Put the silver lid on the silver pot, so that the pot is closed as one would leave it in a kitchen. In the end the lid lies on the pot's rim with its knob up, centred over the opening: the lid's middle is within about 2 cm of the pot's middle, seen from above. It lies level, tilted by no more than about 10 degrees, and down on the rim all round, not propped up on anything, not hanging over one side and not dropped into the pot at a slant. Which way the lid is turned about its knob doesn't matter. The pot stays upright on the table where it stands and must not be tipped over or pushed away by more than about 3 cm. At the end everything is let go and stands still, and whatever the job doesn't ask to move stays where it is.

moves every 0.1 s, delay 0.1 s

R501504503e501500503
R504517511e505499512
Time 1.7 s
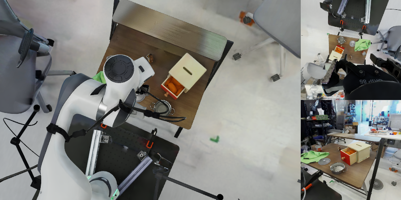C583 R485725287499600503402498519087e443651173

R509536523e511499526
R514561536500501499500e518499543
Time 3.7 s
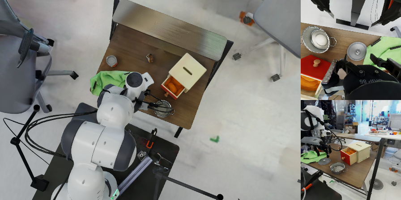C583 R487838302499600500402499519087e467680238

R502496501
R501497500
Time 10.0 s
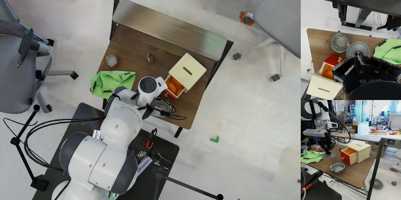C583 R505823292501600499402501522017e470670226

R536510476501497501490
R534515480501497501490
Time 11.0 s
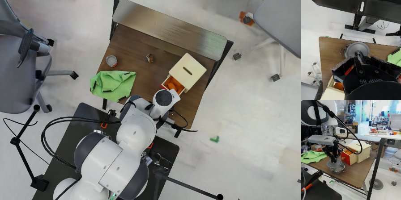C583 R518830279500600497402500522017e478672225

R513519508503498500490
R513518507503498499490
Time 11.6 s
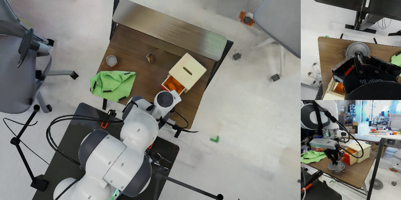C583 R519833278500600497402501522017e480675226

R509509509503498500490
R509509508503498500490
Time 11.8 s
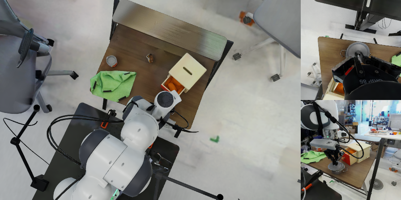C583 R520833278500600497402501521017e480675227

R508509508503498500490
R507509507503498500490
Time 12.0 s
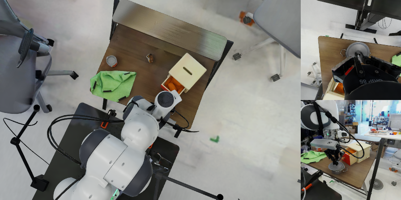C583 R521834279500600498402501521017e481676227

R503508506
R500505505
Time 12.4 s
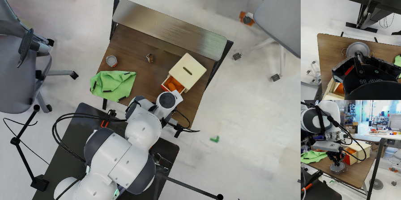C583 R522836280500600500402500519017e483678228

R499497500
R499498499
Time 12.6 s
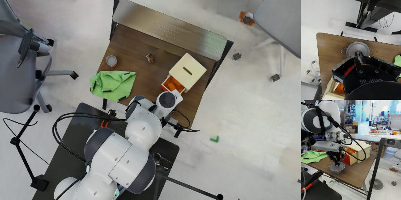C583 R522836281500600500402500519017e483678228

R499498498
R499498498
R499498498
R499498498
R499498498
R499498498
R499498498500500500533
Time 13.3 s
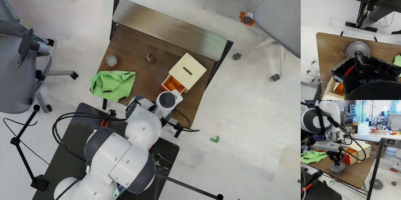C583 R522836281500600500402500519017e483678228

R499498498500500500533
R499497498500500500533
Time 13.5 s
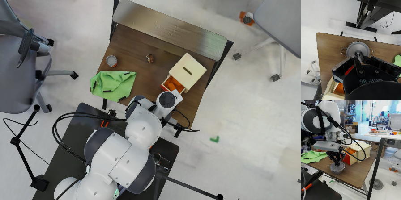C583 R522836281500600500402500519022e483678228

R500496498500500500523
R500484499500500500514
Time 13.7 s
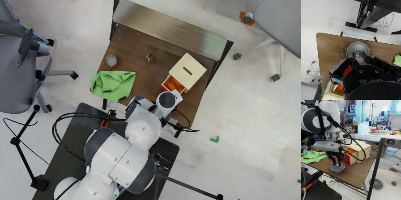C583 R522836281500600500402500519040e483678228

R500473499500500500505
R500454498
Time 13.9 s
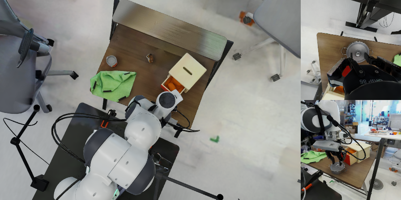C583 R522835281500600501402500519050e482677227

R498440497
R497439496
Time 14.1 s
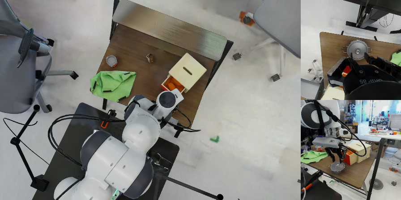C583 R523829282501600501402501519050e480673224

R496444495
R495464494
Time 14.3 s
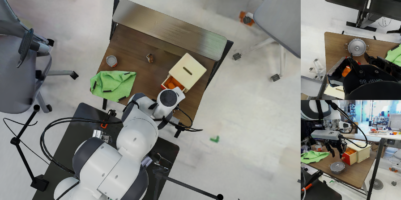C583 R523820282501600502402501519050e477668220

R494482494
R495495495
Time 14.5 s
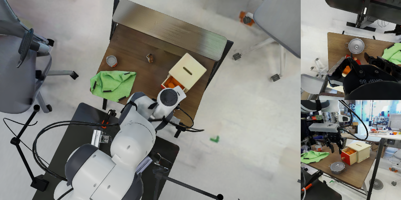C583 R523814282501600502402501519050e474665216

R496502496
R497502498
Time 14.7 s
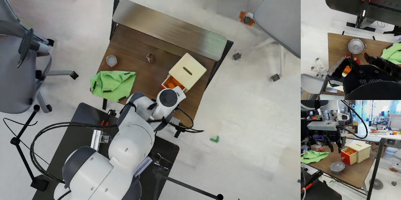C583 R522813281501600502402501519050e473664215

R498501499
hold
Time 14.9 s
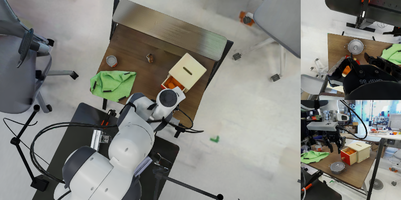C583 R522813280501600501402501519050e473664215

hold
R501500502
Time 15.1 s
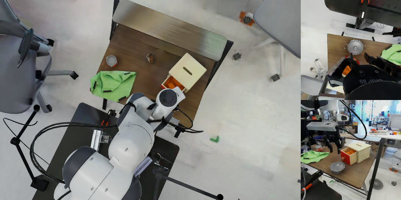C583 R522813280500600501402500519050e473664215

R502500502
R502500502
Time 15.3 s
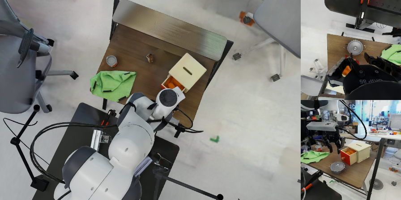C583 R521813280500600500402500519050e473664215

R502500502
hold
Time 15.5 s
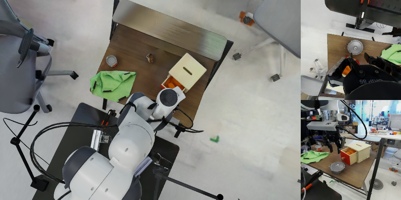C583 R522813280500600500402500519050e473664215

hold
hold
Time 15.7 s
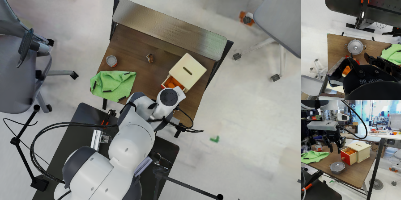C583 R522813280500600500402500519050e473664215

R500502500
R500502500
R500502500
R500502500
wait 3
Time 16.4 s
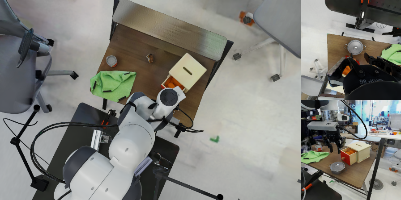C583 R522813280500600500402500519050e473664215

hold
hold
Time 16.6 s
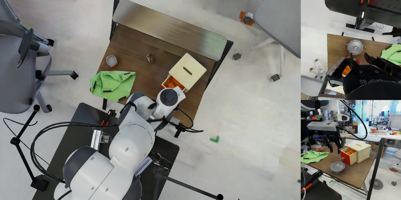C583 R522813280500600500402500519050e473664215

hold
hold
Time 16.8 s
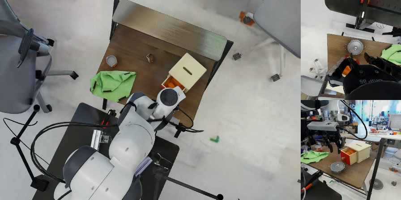C583 R522813280500600500402500519050e473664215

hold
hold
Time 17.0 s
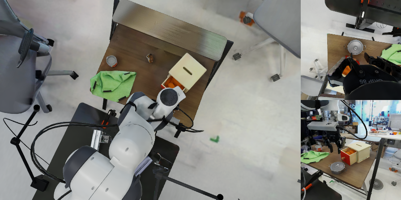C583 R522813280500600500402500519050e473664215

done
